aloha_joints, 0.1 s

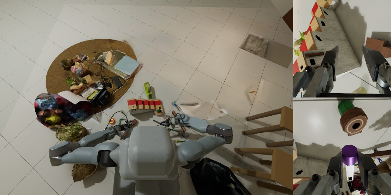R joints -13 28 -74 91 -128 4 29, 294 -160 133, 0 67 -74, -89 33 30, 22. L joints 67 -14 26 -117 29 6 2, 293 161 203, 48 -55 -68, -68 26 -69, 36. Camera 27 25 1453, 41 -1 -91, 0 -100 2
[1.163, -0.251, 0.456, -2.038, 0.507, 0.104, 0.030, 0.36, -0.231, 0.486, -1.293, 1.590, -2.232, 0.074, 0.508, 0.22]

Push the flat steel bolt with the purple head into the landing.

[1.167, -0.326, 0.511, -2.086, 0.779, 0.130, -0.001, 0.35, -0.211, 0.560, -1.276, 1.594, -2.209, 0.080, 0.603, 0.00]
